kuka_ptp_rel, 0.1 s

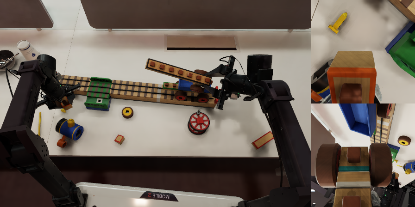R joints 9 93 92 -45 -39 113, 409 -131 267, 42 70 -58, -89 18 -42, 31. L joints 15 105 96 -77 0 -19, 348 395 120, 1 0 -100, 56 -83 0, 31. Camera 15 5 878, 43 4 -90, 8 -100 0

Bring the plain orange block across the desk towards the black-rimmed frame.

R: PTP_REL {A1 -1.37, A2 -1.27, A3 -2.64, A4 2.49, A5 -1.20, A6 -1.13}
R: GRIP(0.0)
L: PTP_REL {A1 -1.57, A2 -0.12, A3 -0.10, A4 -0.02, A5 -0.11, A6 -1.07}
L: GRIP(0.0)
